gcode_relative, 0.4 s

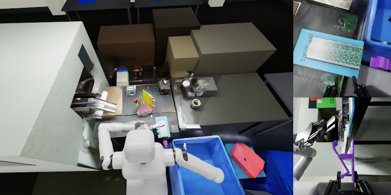R 118 -208 11, 58 82 0, 1 -1 -100, 27. L 274 -137 91, 15 -53 -84, -96 -28 0, 29. Camera -110 -30 1330, 53 -2 -85, -6 -100 -2

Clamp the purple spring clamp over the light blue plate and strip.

T1 G91 G1 X3.1 Y0.0 Z-0.4 A-0.3 B-0.2 C0.3 S0.0
T2 G91 G1 X60.7 Y61.8 Z37.1 A-0.1 B-0.8 C16.6 S30.0
